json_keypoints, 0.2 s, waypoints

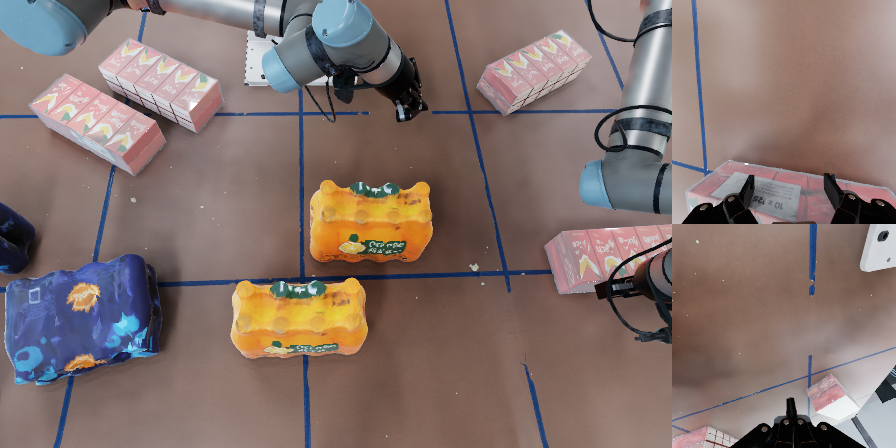R 290 234 123, -12 60 -79, -96 14 25, 0. L 659 602 34, -13 28 -95, 3 -96 -29, 88. Camera 852 -4 791, -42 7 -90, 6 100 5
{"right": {"points": [304.7, 161.9, 217.5, 299.7, 232.4, 120.0, 280.6, 235.2, 125.1]}, "left": {"points": [674.3, 567.5, 147.8, 660.6, 550.1, 18.2, 657.9, 653.0, 49.2]}}

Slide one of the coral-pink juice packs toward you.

{"right": {"points": [304.6, 162.4, 218.1, 299.7, 233.0, 120.7, 280.6, 235.9, 125.7]}, "left": {"points": [607.5, 583.8, 146.3, 600.3, 562.9, 16.6, 560.2, 657.6, 48.3]}}
